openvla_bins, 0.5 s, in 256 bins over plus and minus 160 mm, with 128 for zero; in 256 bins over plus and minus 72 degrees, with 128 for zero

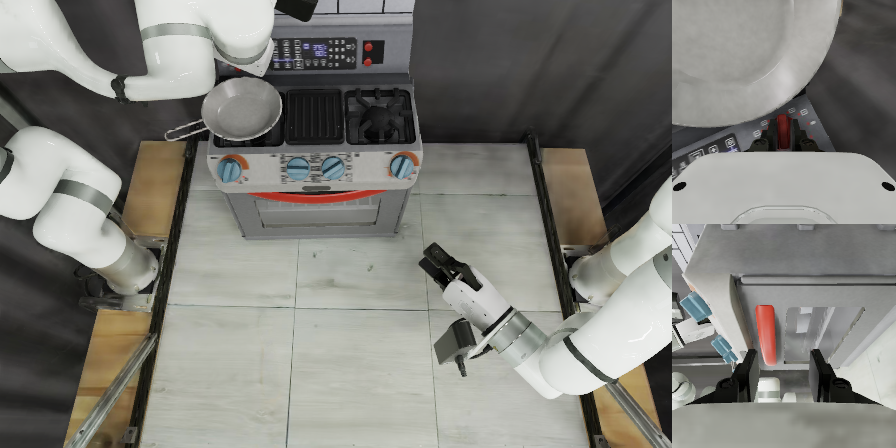R 176 62 807, -65 -67 35, 2 45 89, 44. L -172 -294 772, -22 -18 96, -91 -31 -27, 14. Camera 984, 1 -43 -90

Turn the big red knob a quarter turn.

128 129 127 128 128 128 126 128 128 128 128 122 137 22
